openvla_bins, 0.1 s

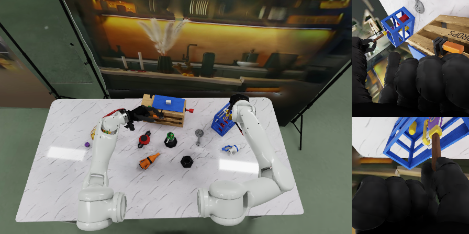R 309 -57 1230, -49 24 84, -62 58 -53, 8, tips 7 -137 187, 9 -166 189, 10 -130 121, 20 -128 110, 29 -125 98. L -114 11 1196, 86 50 -3, 35 -55 76, 43, tips -51 129 184, -46 192 185, -16 137 116, -2 136 108, 9 134 100. Camera 1298, 0 -50 -87

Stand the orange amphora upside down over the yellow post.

128 131 131 127 128 128 0 128 128 128 128 128 128 128 128 128 128 128 128 128 128 128 128 128 128 128 128 128 117 128 128 128 128 128 128 128 128 128 128 128 128 128 128 128
